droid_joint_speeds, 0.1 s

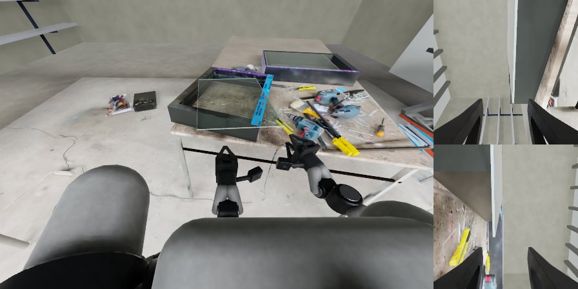R joints 39 57 14 -142 -49 5 5, 478 -221 123, 96 27 0, 0 0 100, 40. L joints 12 37 -66 -132 -105 65 -9, 417 29 123, 100 0 -1, -1 -1 -100, 40. Torso joints 615. Base. Camera 63 61 525, 70 -1 -71, -1 -100 0

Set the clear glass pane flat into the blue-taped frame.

[0.00, 0.00, 0.00, 0.00, 0.00, 0.00, 0.00, 0.56, 0.00, 0.00, 0.00, 0.00, 0.00, 0.00, 0.00, 0.55, 0.000, 0.017, 0.018, 0.01]
